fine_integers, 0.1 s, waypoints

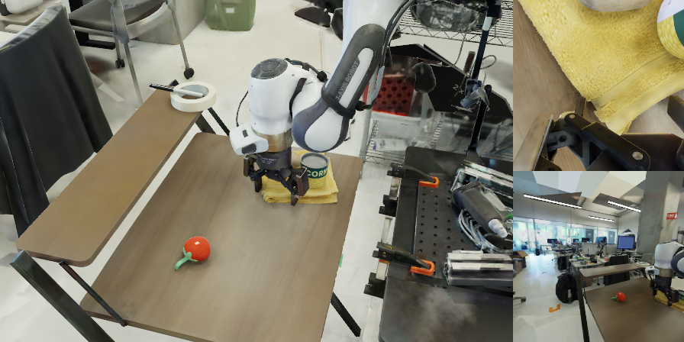R 605 -55 6, -3 -13 -99, -98 20 0, 89. Camera 326 907 812, 26 -76 -59, -95 -32 0
60453,-5538,562,19162,-23549,1281,8900

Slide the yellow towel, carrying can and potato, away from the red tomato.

60018,-5864,594,19206,-23464,1236,8852
